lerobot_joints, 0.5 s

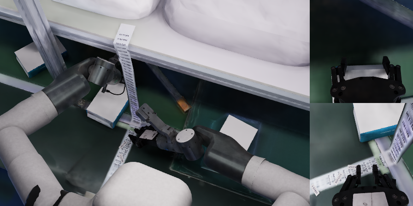R joints 72 21 -104 -96 81 21 -2, 346 175 47, 10 77 -63, 95 -26 -17, 23. L joints -52 53 62 -86 -100 51 34, 538 297 28, 46 -6 -88, -10 -100 2, 70. Camera -62 -63 1279, 40 16 -90, 38 -93 0
{"right_j1.pos": 71.8, "right_j2.pos": 20.5, "right_j3.pos": -103.9, "right_j4.pos": -95.5, "right_j5.pos": 81.4, "right_j6.pos": 21.5, "right_j7.pos": -2.4, "right_grip.pos": 33, "left_j1.pos": -52.3, "left_j2.pos": 53.0, "left_j3.pos": 62.5, "left_j4.pos": -85.7, "left_j5.pos": -100.3, "left_j6.pos": 50.7, "left_j7.pos": 33.8, "left_grip.pos": 100}

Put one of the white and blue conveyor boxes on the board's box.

{"right_j1.pos": 71.9, "right_j2.pos": 17.3, "right_j3.pos": -105.3, "right_j4.pos": -97.5, "right_j5.pos": 78.8, "right_j6.pos": 22.0, "right_j7.pos": -6.1, "right_grip.pos": 34, "left_j1.pos": -52.3, "left_j2.pos": 58.7, "left_j3.pos": 65.1, "left_j4.pos": -93.1, "left_j5.pos": -104.7, "left_j6.pos": 47.8, "left_j7.pos": 37.0, "left_grip.pos": 100}
